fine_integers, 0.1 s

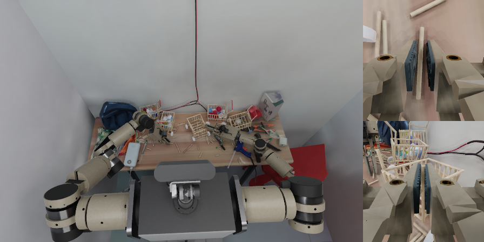R 504 -157 134, 52 82 -24, 85 -52 7, 4. L 472 88 18, -6 -44 -90, -99 13 0, 10. Camera -147 7 1267, 52 -1 -85, -4 -100 -2
50411,-15721,13368,-18194,-10836,-14785,357,47211,8792,1843,18188,-20774,4255,992

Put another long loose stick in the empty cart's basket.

50413,-15722,13371,-18194,-10831,-14778,177,47214,8678,1888,18188,-20774,4255,28
